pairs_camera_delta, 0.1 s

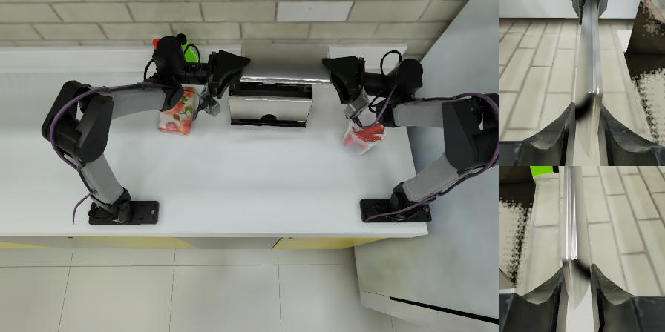R 201 -263 775, -99 -14 -2, 7 -34 -94, 20. L -12 -264 771, 100 7 -3, 0 35 94, 19. Camera 878, -1 -33 -94

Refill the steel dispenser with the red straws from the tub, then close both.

R: position x=+0 y=+1 z=+6 rotation rx=-1.1 ry=+0.2 rz=-0.3 grip=-20 | L: position x=+3 y=-9 z=+9 rotation rx=-0.2 ry=-1.0 rz=-1.2 grip=-19
